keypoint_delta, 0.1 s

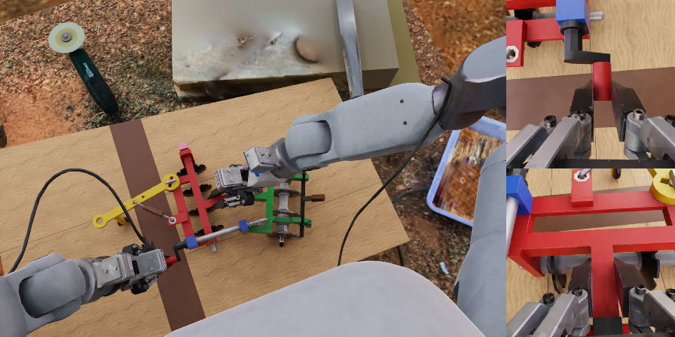R -94 1010 257, -68 70 -21, -30 0 95, 18. L -179 994 129, 44 86 25, 30 12 -95, 14. Camera 1213, 0 95 32, 100 0 0

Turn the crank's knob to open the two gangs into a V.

R500500499494499518504499483 L494511514496498515504502488
